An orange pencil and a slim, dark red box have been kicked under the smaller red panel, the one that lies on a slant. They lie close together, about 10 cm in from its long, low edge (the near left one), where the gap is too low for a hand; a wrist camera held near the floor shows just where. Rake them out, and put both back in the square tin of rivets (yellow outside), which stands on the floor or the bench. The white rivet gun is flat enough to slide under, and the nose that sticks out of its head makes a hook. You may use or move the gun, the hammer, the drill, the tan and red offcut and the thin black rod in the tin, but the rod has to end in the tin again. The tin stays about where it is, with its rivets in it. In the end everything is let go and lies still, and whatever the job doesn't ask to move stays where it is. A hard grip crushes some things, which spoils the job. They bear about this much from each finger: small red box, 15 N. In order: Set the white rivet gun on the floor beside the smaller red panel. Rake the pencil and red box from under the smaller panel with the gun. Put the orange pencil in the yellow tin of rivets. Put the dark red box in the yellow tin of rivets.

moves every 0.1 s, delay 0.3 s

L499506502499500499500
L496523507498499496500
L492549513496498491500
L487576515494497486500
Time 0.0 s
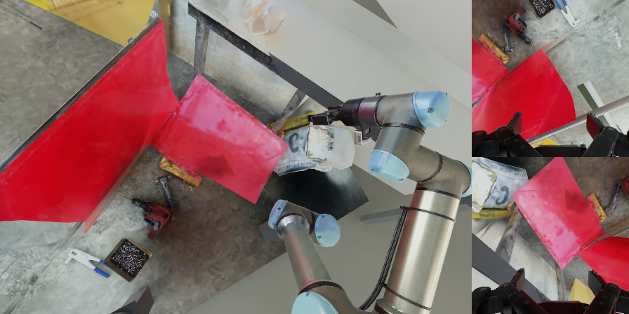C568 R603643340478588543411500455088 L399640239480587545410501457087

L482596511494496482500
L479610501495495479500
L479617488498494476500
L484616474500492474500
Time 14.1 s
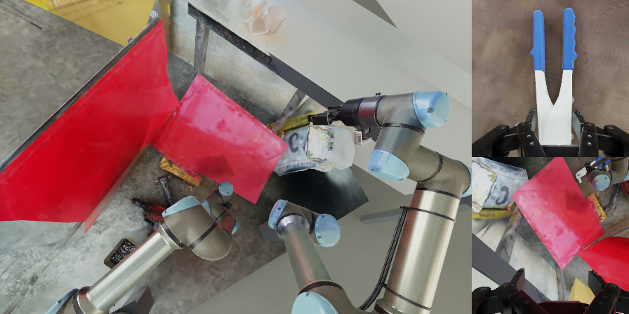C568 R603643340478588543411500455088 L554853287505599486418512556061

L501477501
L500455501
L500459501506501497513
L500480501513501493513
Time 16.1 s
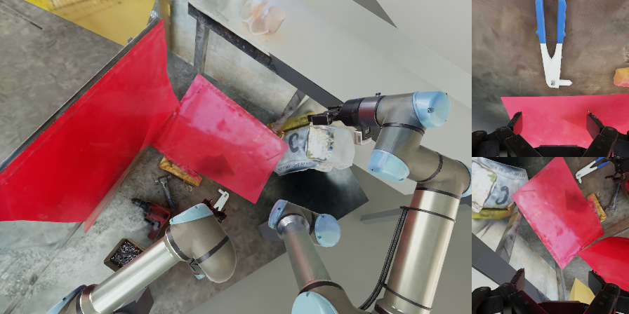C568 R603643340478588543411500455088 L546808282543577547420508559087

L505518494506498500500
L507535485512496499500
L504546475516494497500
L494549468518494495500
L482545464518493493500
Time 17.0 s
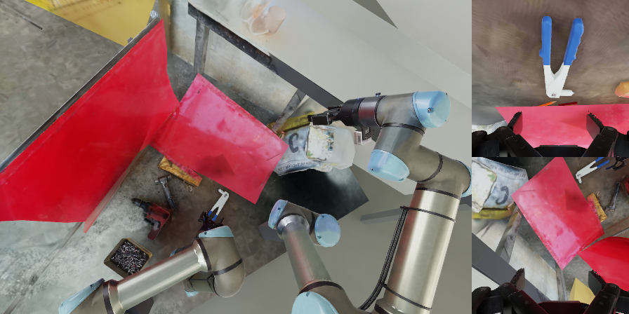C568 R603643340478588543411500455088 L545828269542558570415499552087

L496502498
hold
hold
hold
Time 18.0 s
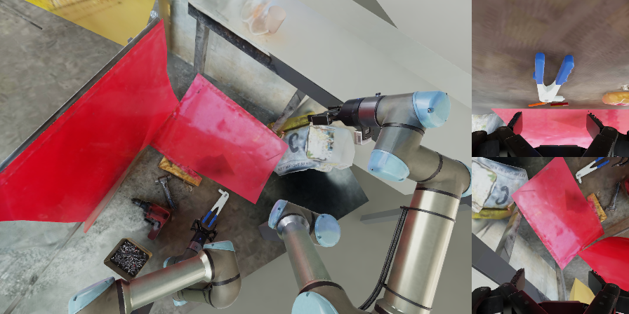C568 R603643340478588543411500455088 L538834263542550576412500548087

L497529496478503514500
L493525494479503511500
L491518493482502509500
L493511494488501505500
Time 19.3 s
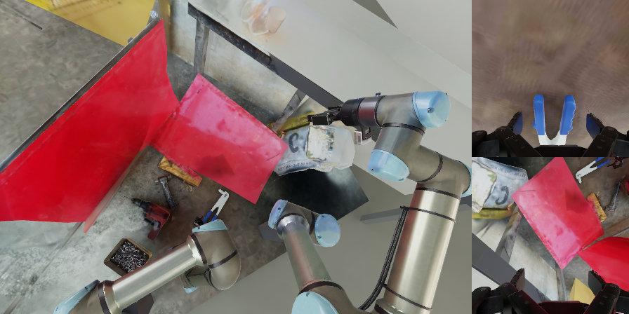C568 R603643340478588543411500455088 L536850261529585544417500556087

L498507499500500500493
L499505499
L499502499500500500460
L499502500500500500460
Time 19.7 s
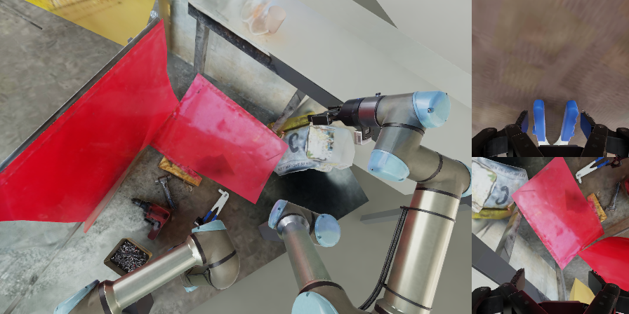C568 R603643340478588543411500455088 L537853261529585544417500556074

L499501500500500500460
L499501500500500500460
L499500499500500500460
L499500500500500500460
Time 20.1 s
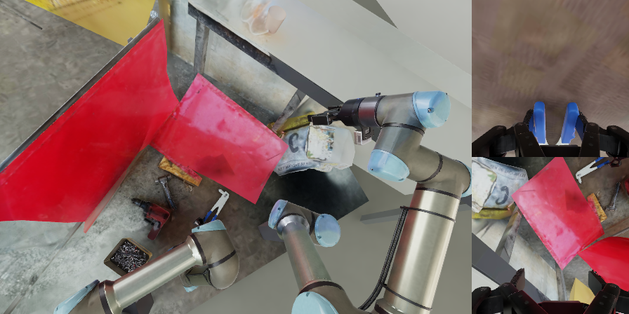C568 R603643340478588543411500455088 L537854261530585544417500556060

L501498500500501500490
L503497501500502500490
L508497503500505500490
L514497506500507500490
L517498508500508500490
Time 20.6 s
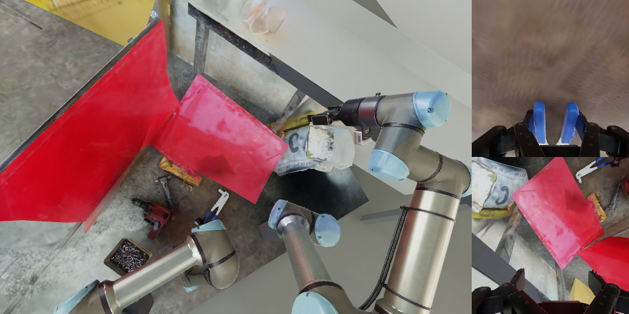C568 R603643340478588543411500455088 L537854261530585544417500556060

L513498506500505500490
L513498506500505500490
L514498507500506499490
L518497508500508499490
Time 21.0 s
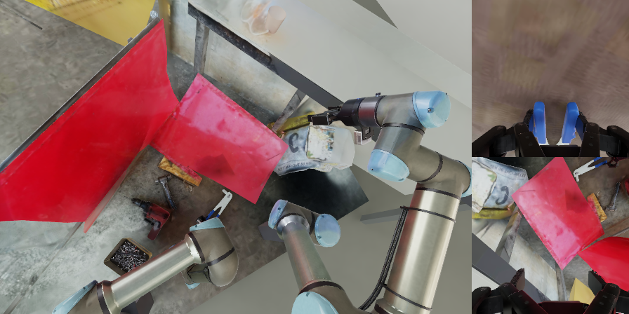C568 R603643340478588543411500455088 L540854262533585541422500563060

L513498506501506499490
L513498506501505500490
L514498507500506500490
L516499508500507500490
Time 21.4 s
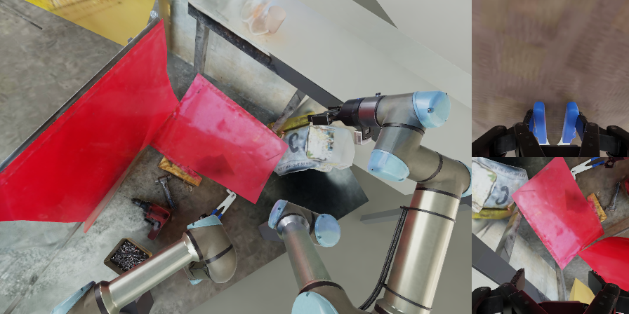C568 R603643340478588543411500455088 L545854264536585538427500568059

L513497506500505499490
L513498506501505499490
L513498506500506500490
L517498509500507500490
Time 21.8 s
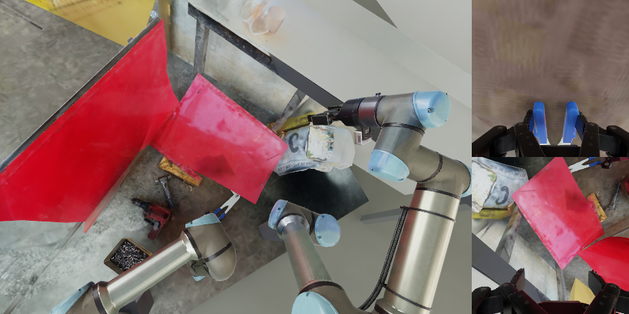C568 R603643340478588543411500455088 L549854267539585536432500574059

L512497507500505500490
L513498507500505499490
L514498507500505499490
L518498509500506499490
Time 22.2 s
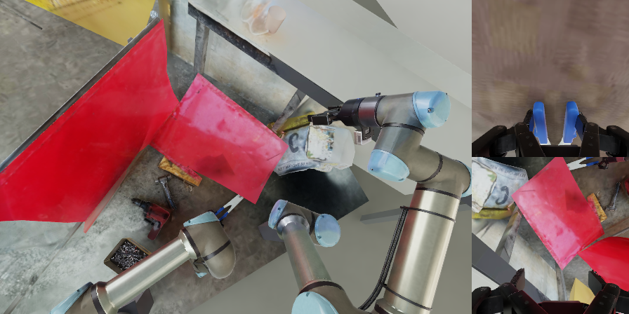C568 R603643340478588543411500455088 L553854269541585533438500578059

L512497506501504500490
L512497507501505500490
L513497507500505500490
L518498509500506500490
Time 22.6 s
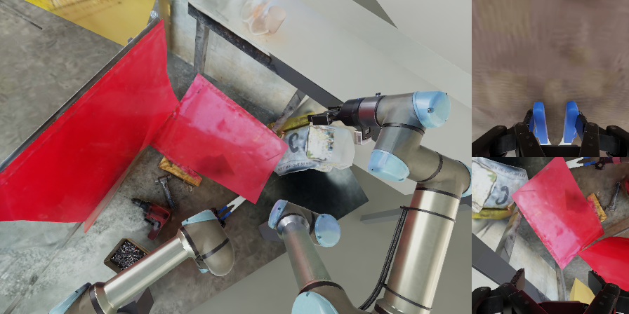C568 R603643340478588543411500455088 L558854271543585530443500582059

L513497507500504499490
L512497508501504499490
L513497508500504499490
L516498510500505500490
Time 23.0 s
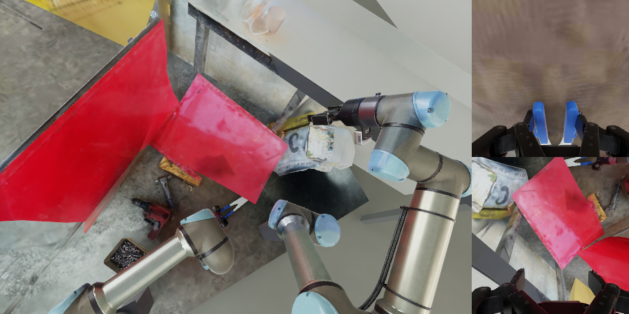C568 R603643340478588543411500455088 L561854273544585527448500585059

L512498507500503500490
L512497508500503500490
L513497508500502500490
L516497510500504499490
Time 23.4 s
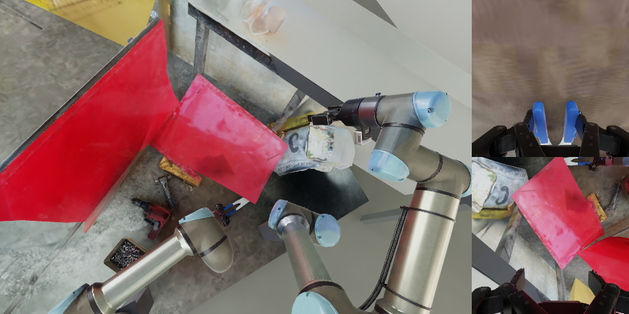C568 R603643340478588543411500455088 L566854276546585525453500588059

L512498508
L512498509
L511500509500501500490
L513499511
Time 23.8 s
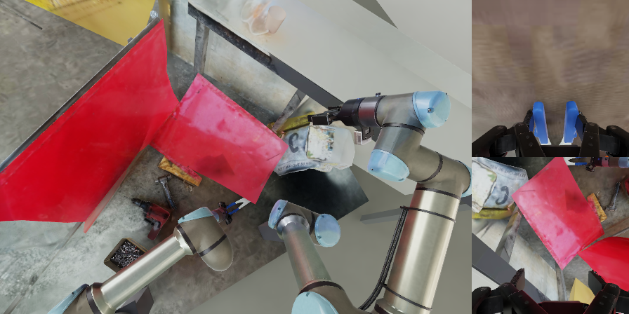C568 R603643340478588543411500455088 L570854278547585523456500590059

L509499507
L508499508
L509500510501499500490
L512500513501498500490
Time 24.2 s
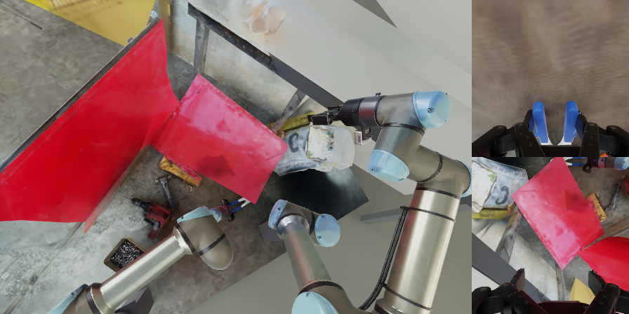C568 R603643340478588543411500455088 L574853282548585522457500590059

L508500509
L506499510500494500490
L505499512500491500490
L506499515500488500490
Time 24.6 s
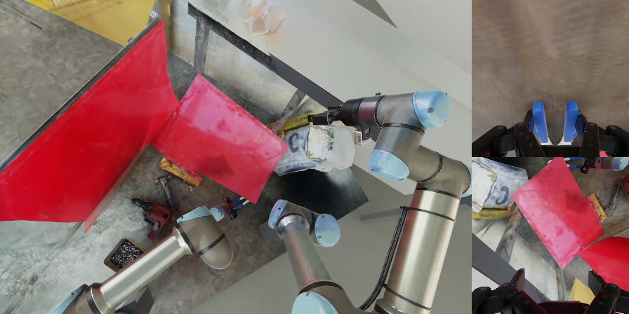C568 R603643340478588543411500455088 L577853285547585524456500590059

L503500514500486500490
L499500514500483500490
L497500514500481500490
L497499512500480500490
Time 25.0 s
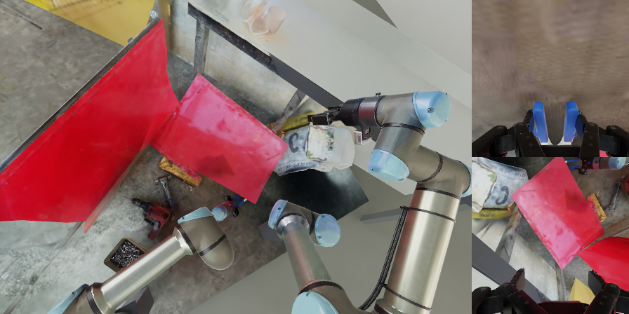C568 R603643340478588543411500455088 L579853289545585528448500585059

L497499511500480500490
L497499510500480500490
L498498510500481500490
L499497509500481499490
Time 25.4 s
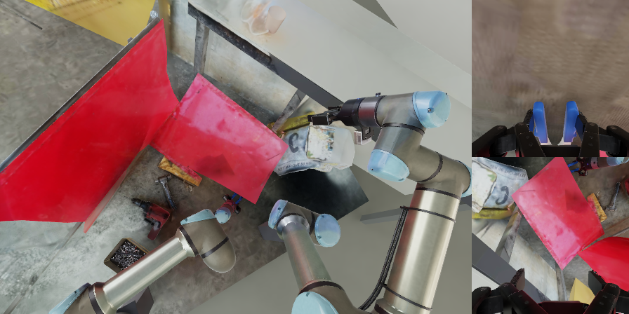C568 R603643340478588543411500455088 L578853294537585537430500571059

L499497507501481499490
L499497506501480499490
L500497502500480500490
L501497499500480500490
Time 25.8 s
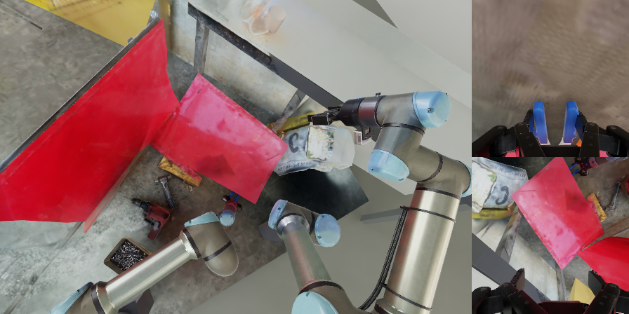C568 R603643340478588543411500455088 L576854297526585546413500549059

L502497494500481500490
L501498491501480500490
L500497488500480500490
L499498486500480500490
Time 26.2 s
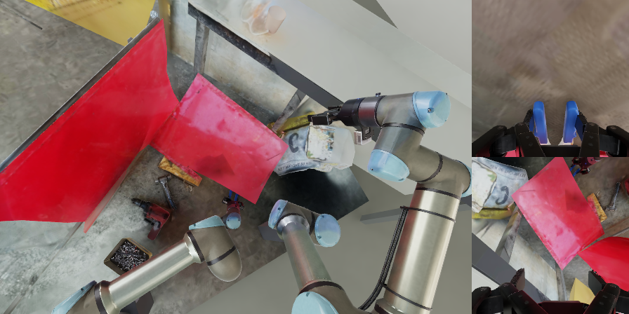C568 R603643340478588543411500455088 L575854298513585551403500526059

L498497485500481499490
L497498485501481499490
L496498485501481500490
L497498485500480500490
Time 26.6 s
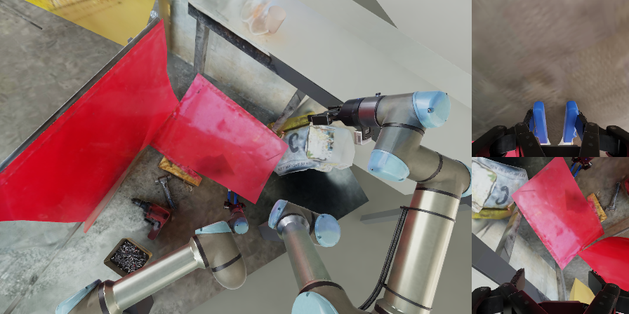C568 R603643340478588543411500455088 L575854293500585552400499501059

L497497484500481500490
L496497484500481499490
L498498490500488500490
L498498490500487500490
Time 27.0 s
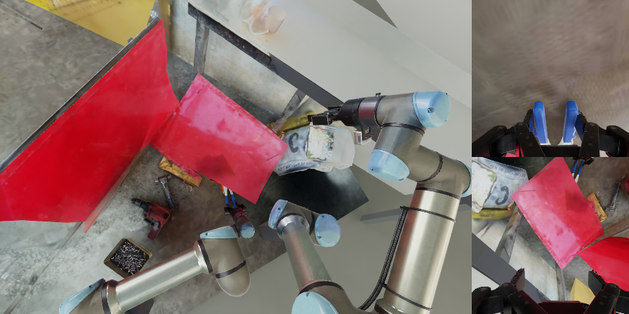C568 R603643340478588543411500455088 L573854287487585551403499476059

L498498488500486500490
L498498489501488499490
L498498490500488499490
L497498489500486500490
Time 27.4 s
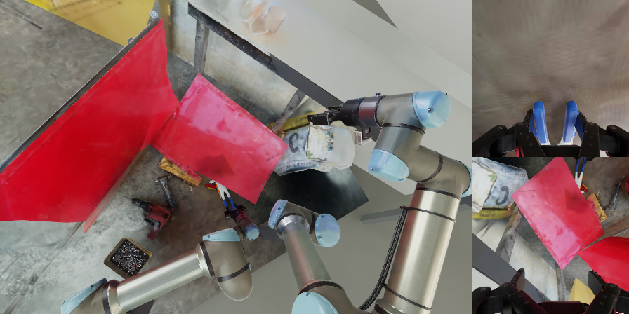C568 R603643340478588543411500455088 L571854283477585548409499459059

L498498489500487500490
L499498489501488500490
L498498489500487499490
L498498489500487500490
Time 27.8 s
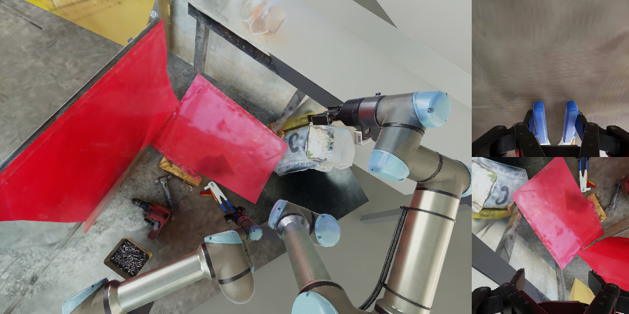C568 R603643340478588543411500455088 L569854279469585543417499444059

L506497495500497499490
L511498499500504500490
L515498500500508499490
L513499500500506500490
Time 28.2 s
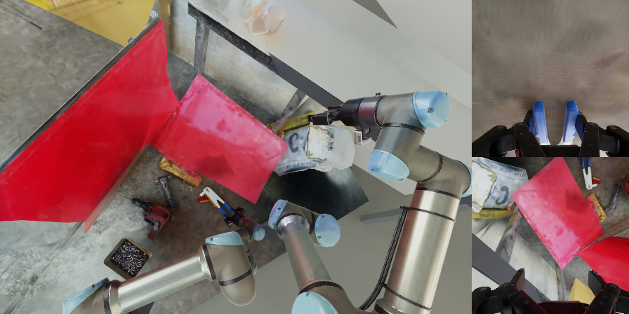C568 R603643340478588543411500455088 L568854275463585539427499432059

L511499499501506500490
L509500499500505500490
L509499499500505500490
L508500500500504500490
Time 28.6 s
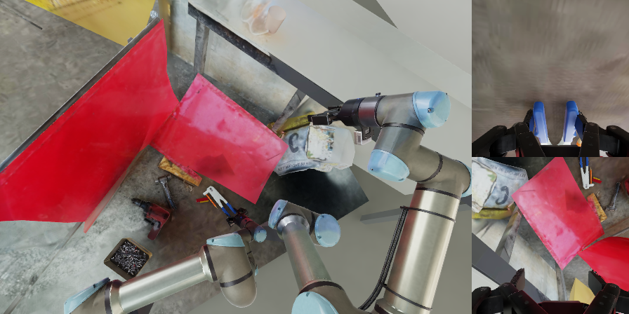C568 R603643340478588543411500455088 L572853275467585541422499438059

L508499499501504500490
L507500499501504500490
L506499499500503500490
L505500500500502500490
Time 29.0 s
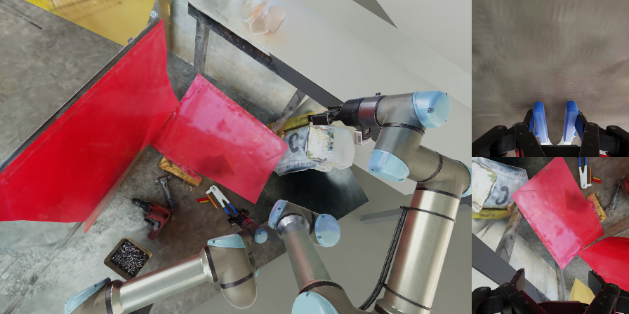C568 R603643340478588543411500455088 L575853275469585543418499442059

L506499500500502499490
L505499500500503499490
L505499499
L504500499500502500490
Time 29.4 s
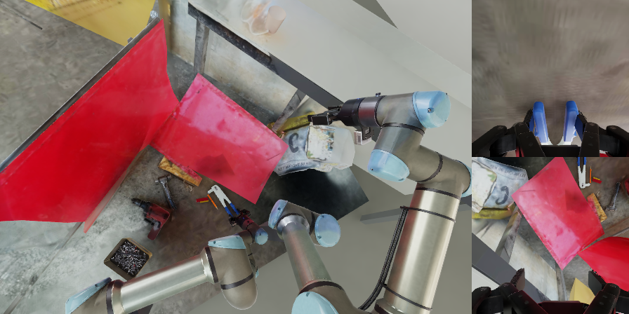C568 R603643340478588543411500455088 L576853275470585544417499445059

L505500499
L504500500500502500490
L504499500
L504499500500503500490
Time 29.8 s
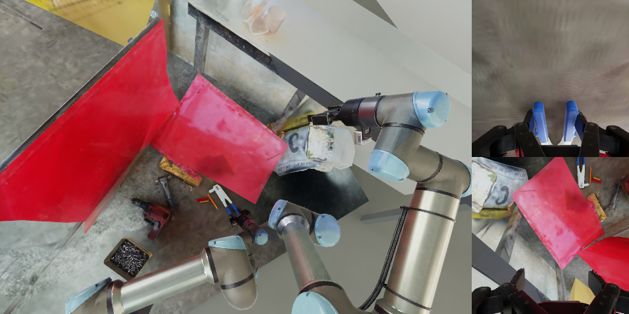C568 R603643340478588543411500455088 L578853275472585545415500447059

L504500499
L505500499
L504500499500502500490
L504499499
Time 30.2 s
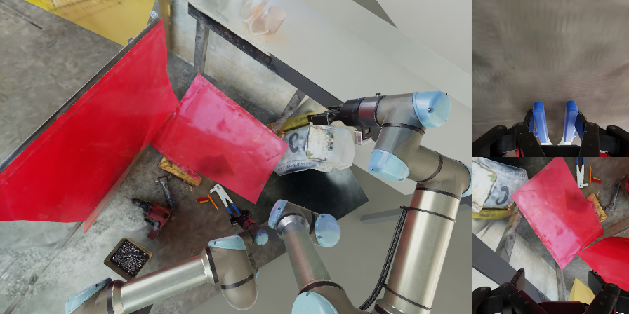C568 R603643340478588543411500455088 L579853275473585545414500449059

L504499500
L503499500501501500490
L503500500
hold
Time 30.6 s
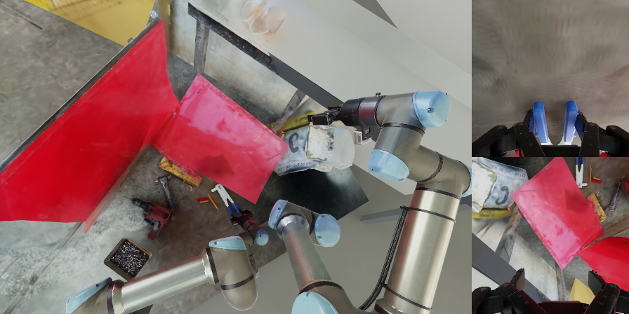C568 R603643340478588543411500455088 L580853275474585546413499451059

hold
hold
hold
L501499499500501500519
